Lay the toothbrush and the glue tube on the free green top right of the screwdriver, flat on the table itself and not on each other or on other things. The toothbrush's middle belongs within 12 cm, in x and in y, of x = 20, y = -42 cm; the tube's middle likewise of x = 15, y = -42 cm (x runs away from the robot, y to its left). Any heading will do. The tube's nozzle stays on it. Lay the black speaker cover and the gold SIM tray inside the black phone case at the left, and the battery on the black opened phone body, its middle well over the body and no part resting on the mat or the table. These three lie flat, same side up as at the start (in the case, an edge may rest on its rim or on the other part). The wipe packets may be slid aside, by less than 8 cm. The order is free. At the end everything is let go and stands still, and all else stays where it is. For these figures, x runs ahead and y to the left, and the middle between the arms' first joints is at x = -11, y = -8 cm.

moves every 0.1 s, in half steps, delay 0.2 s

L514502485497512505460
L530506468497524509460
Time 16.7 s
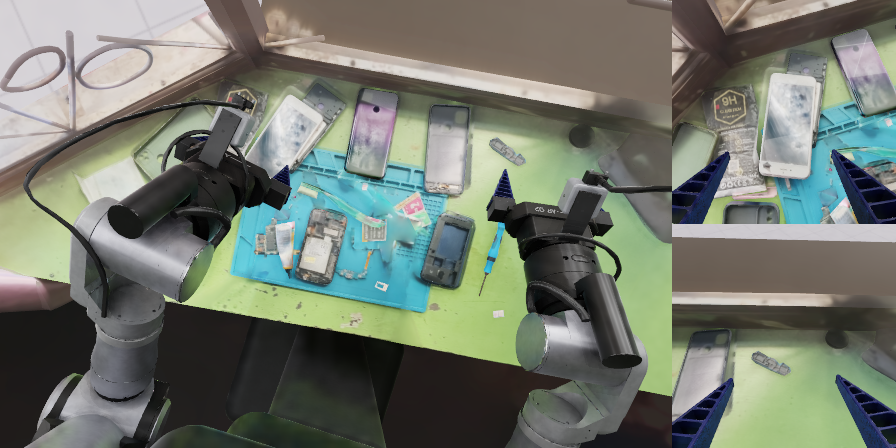C591 R578666266513559580599498485104e553629149 L468666276527582550589499454103e426630188

L552508446495542516460e458492532
L566512429493554523460e453490552
L576512420493560525464
L579512419493562525480
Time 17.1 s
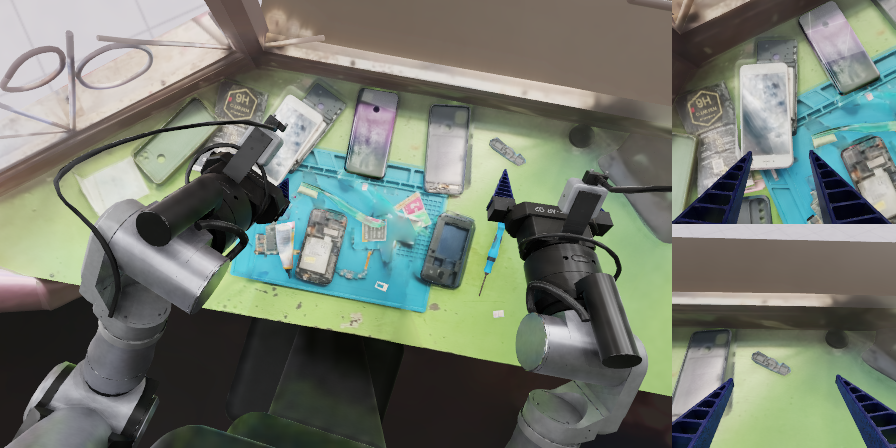C591 R578666266513559580599498485104e553629149 L477669266529588539573506432043e423629193

L577514419493562525494e516496577
L576514420491562526500e525492588
L572516421492562528500
L574514420493562525500
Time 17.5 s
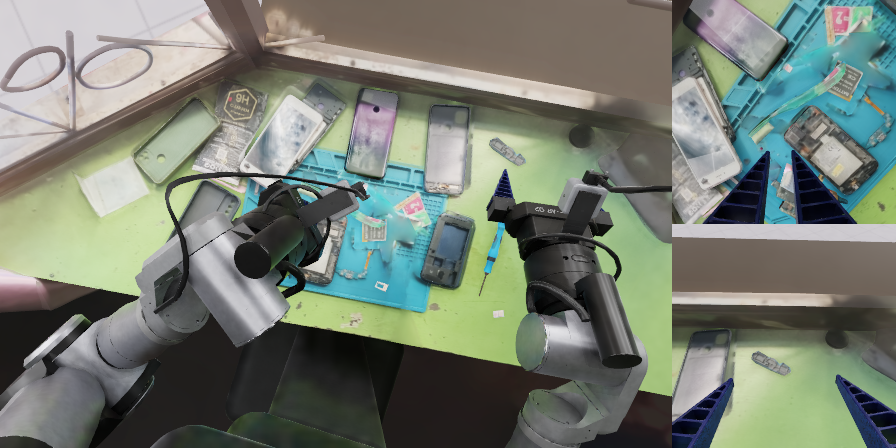C591 R578666266513559580599498485104e553629149 L491671251527594523541511409023e425628205

L575516418493562525500e569464613
L572516423494562527500e586450616
L566520435496560526500
L563524434495556525500
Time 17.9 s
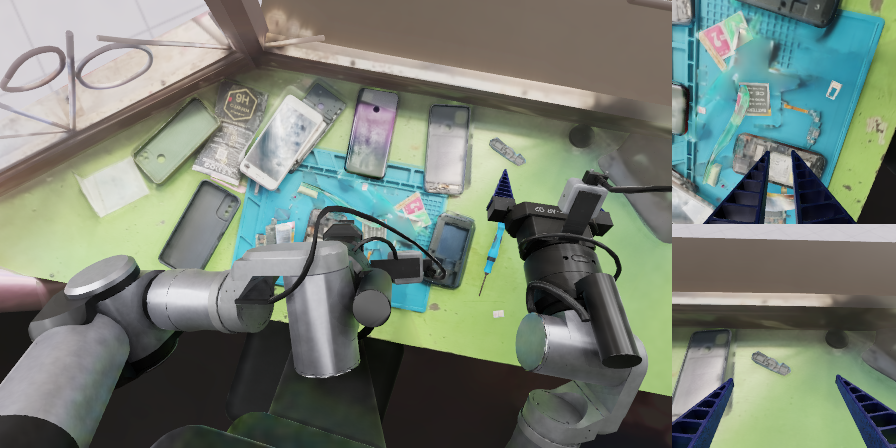C591 R578666266513559580599498485104e553629149 L508675231514599506490507401023e440624222

L545524450496542520500
L530518468498528513500e562466525
L513510488500512506500e529472527
L504502505
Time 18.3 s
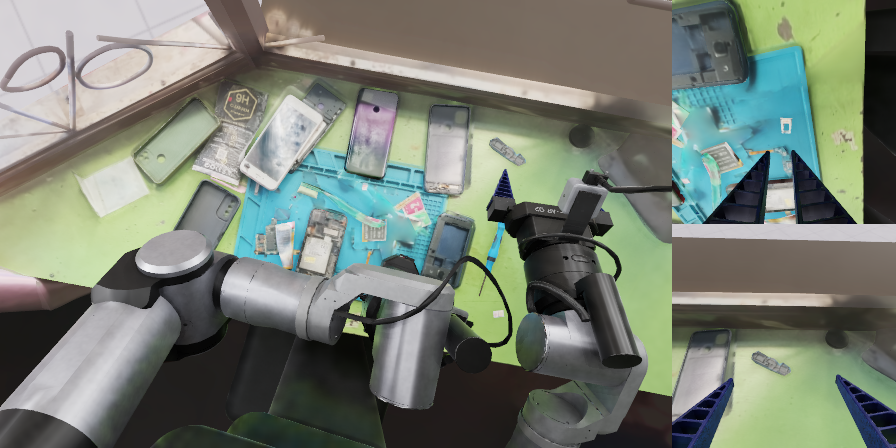C591 R578666266513559580599498485104e553629149 L518679219501600499459499409023e456619229

L499502504
L499500503
hold
hold
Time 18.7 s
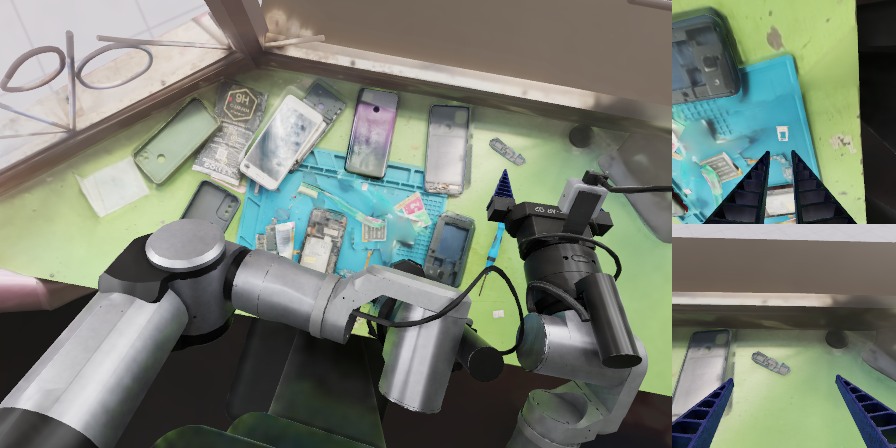C591 R578666266513559580599498485104e553629149 L519679220500600500458500409023e459616231

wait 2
L499520498
L501540496
L496542495
L497532497e505484522
L499520496e508474531
L498512507
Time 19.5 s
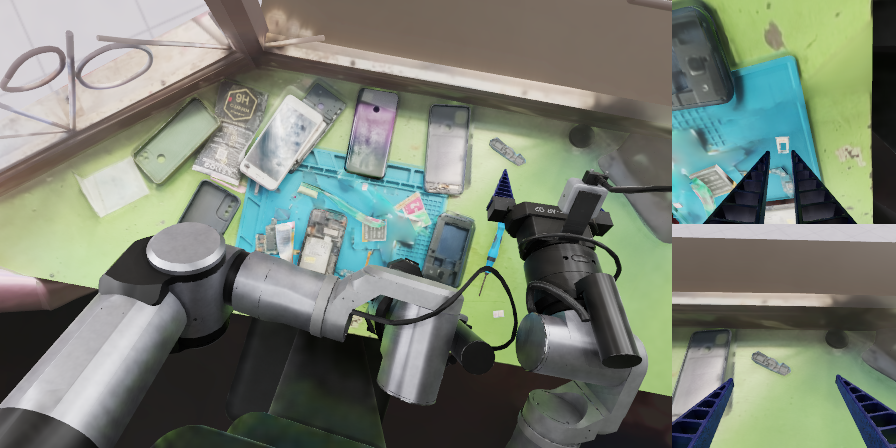C591 R578666266513559580599498485104e553629149 L519686218501600499458499409023e458616231

L501506502
hold
hold
hold
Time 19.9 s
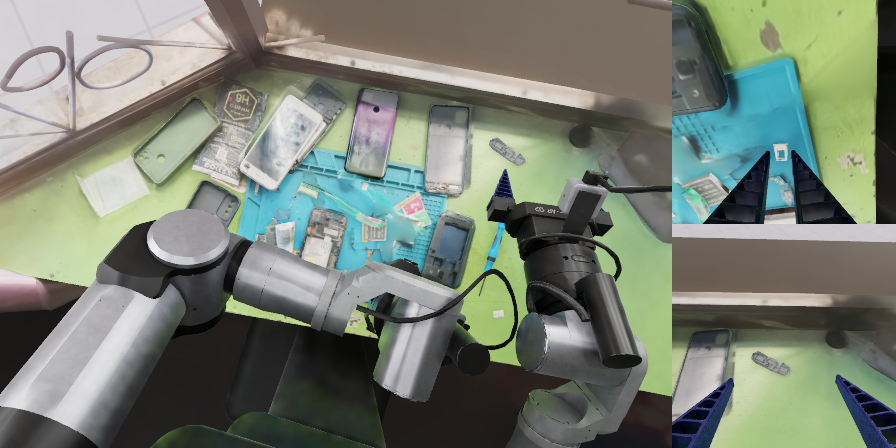C591 R578666266513559580599498485104e553629149 L519688219500600500458500409023e459614234

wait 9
L500504500498500501493
L500506500498500501493
L501504502
L499504503e504488511
L499504503e504488511
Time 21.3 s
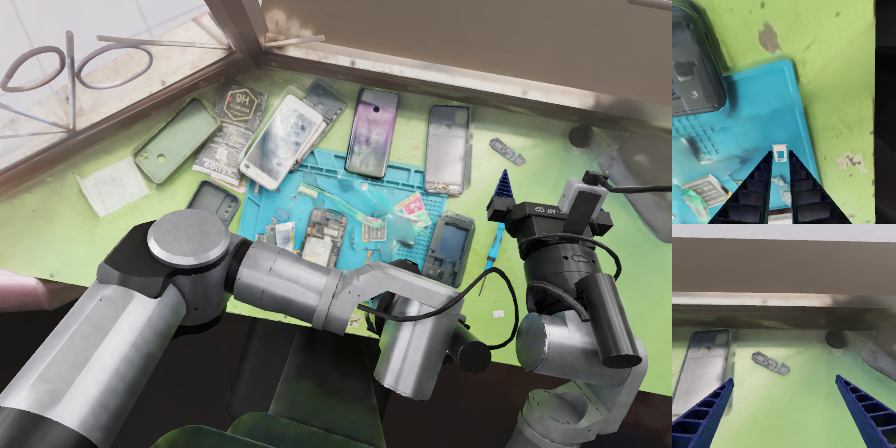C591 R578666266513559580599498485104e553629149 L519688219500600499457499410018e459614235

L499504503
L498504501
L498504501
L498504501
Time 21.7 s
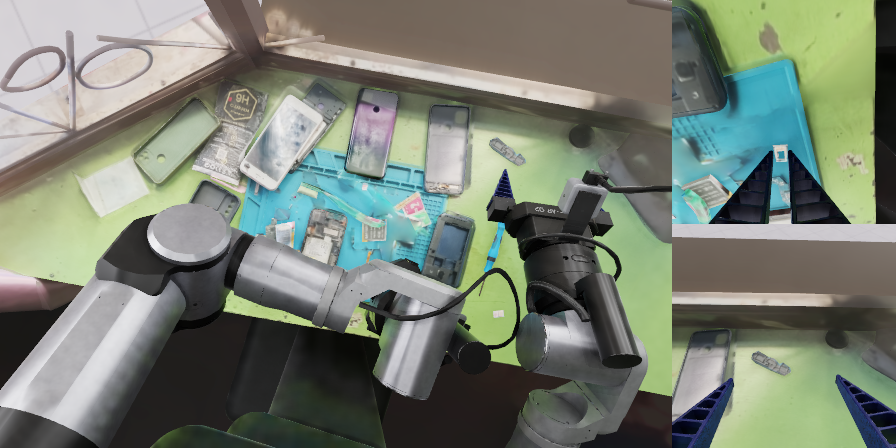C591 R578666266513559580599498485104e553629149 L519688219501600499457499410017e460612236

L498504501
L498504501
L498504501
L498504501
L498504501
L498504501
L498504501503498501490
L498504501503498501490
L499504503500500500494
L499504504
L499504504
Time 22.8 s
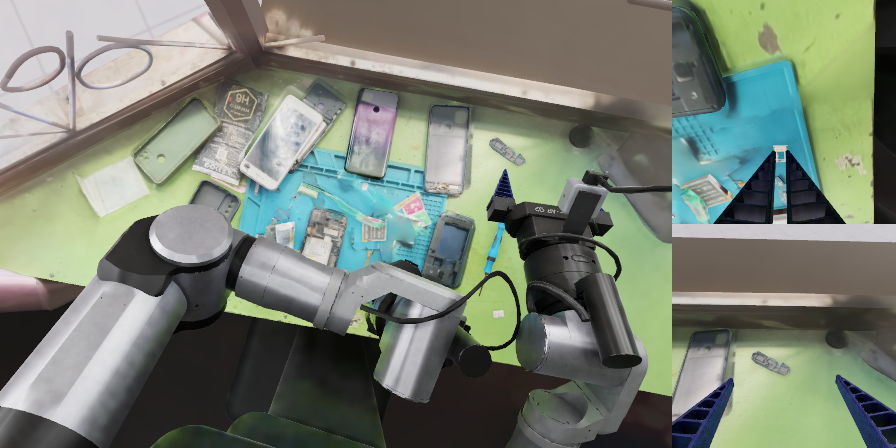C591 R578666266513559580599498485104e553629149 L519688219500600500458500409012e460613236

L497504503
L497504503
L499504503
L497504503
L497504503
L497504503
L497504503
L497504503
L497504503
L497504503
L497504503
L497504503
L497504503
L497504503
L497484503
L497464503
L473446515500490500490
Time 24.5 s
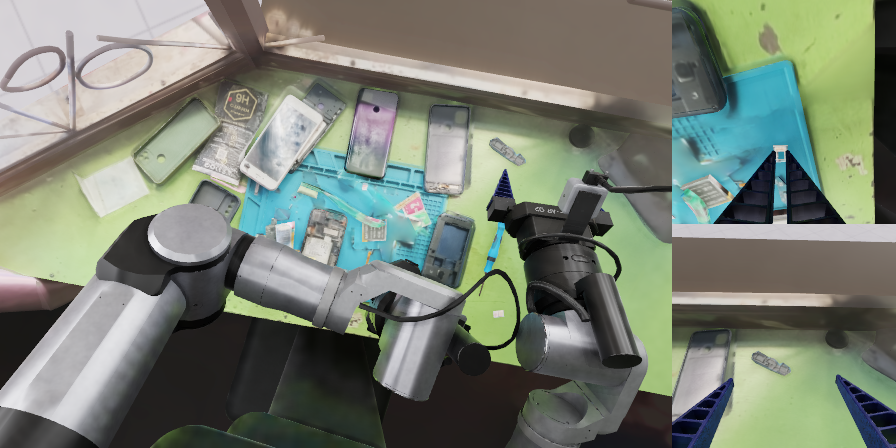C591 R578666266513559580599498485104e553629149 L519687219500600499458500409012e459612237

L448438527500478500490e456464554
L416462541500468500490e422464558
L404484549501464497490
L389500547500458500490
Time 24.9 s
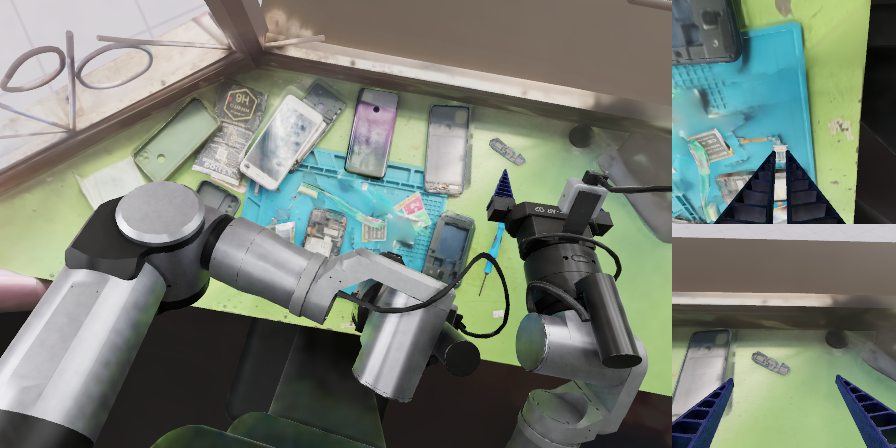C591 R578666266513559580599498485104e553629149 L509677225500600500472500404012e449608243

L392500544499458498490
L393500546499460498490e380460512
L391498547500460500490e383450507
L390498549500460500490
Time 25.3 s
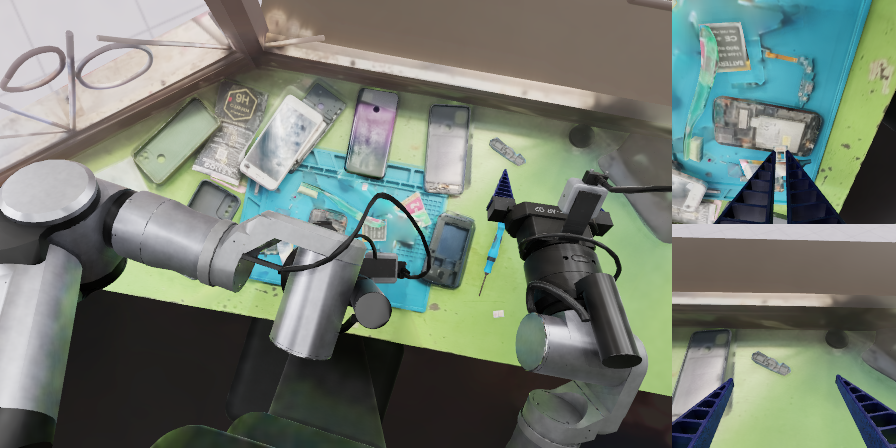C591 R578666266513559580599498485104e553629149 L485677235500600500502500400012e426603246

L393500546497458499490
L392504548498456501490
L392506548500456500490
L400518544500460500490
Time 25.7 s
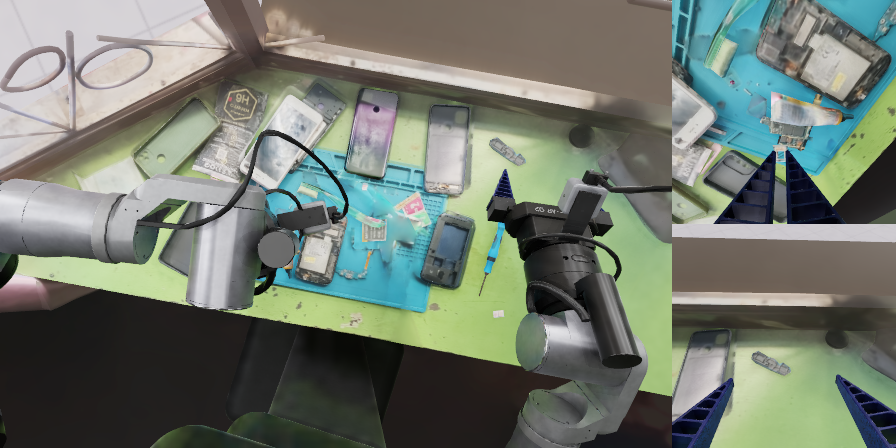C591 R578666266513559580599498485104e553629149 L466677244500600500528500404012e406594244

L409528539500464500490
L437526526498474501490
L457520518499482503490e481500479
L484512509500492500490e492508488
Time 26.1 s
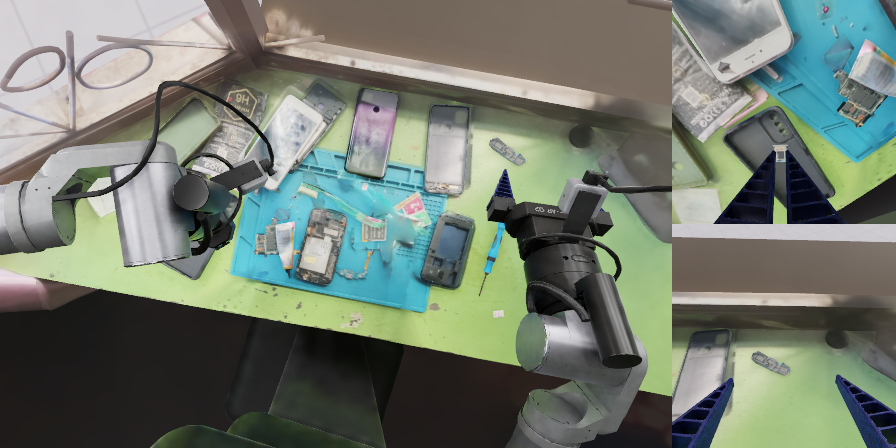C591 R578666266513559580599498485104e553629149 L445681253500600500554500416012e391586238

L492506502
hold
hold
hold
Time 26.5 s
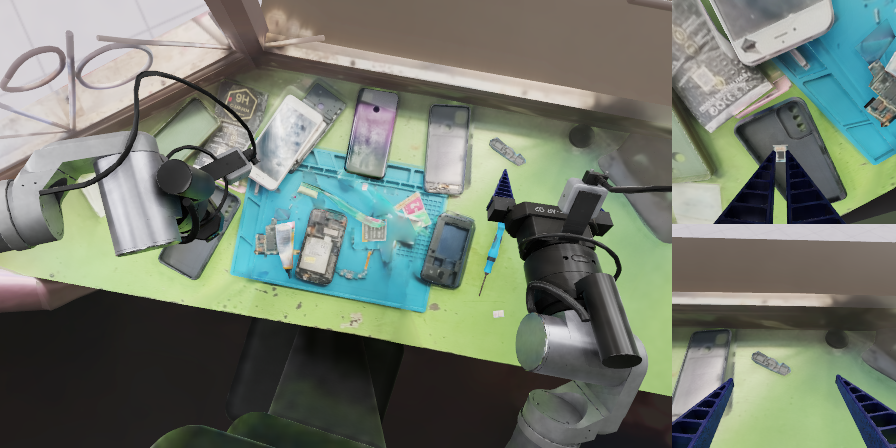C591 R578666266513559580599498485104e553629149 L443683254500600500557500418012e390586236

L500512500
L500522500
L501522496
L499516496
L499512498
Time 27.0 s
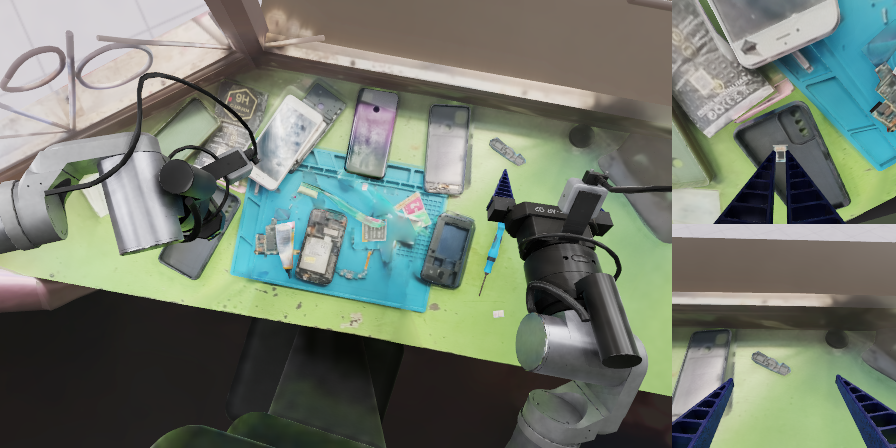C591 R578666266513559580599498485104e553629149 L443685255500600500557500418012e390587235

L499512498
L501508497
L501504497
hold
